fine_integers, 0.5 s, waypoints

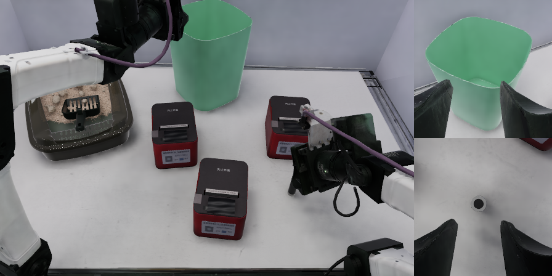R 227 -233 86, 65 28 -70, 39 -92 0, 47. L 489 60 335, 89 -45 5, -45 -90 0, 47. Camera -243 3 699, 69 -2 -72, -1 -100 2
22721,-23304,8649,-27053,-5540,-11273,4673,48888,5990,33493,19144,-4512,20063,4674

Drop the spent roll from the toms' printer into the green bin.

22718,-23323,8635,-27053,-5540,-11271,4714,48310,6353,34452,18939,-4455,20221,4654
